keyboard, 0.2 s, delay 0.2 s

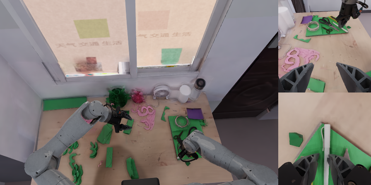R 283 1226 274, 0 100 0, -65 0 76, 21. L -55 1049 395, 71 71 0, 1 0 -100, 44. Camera 1246, 0 87 50, 100 0 0

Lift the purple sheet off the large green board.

R> r7 z2
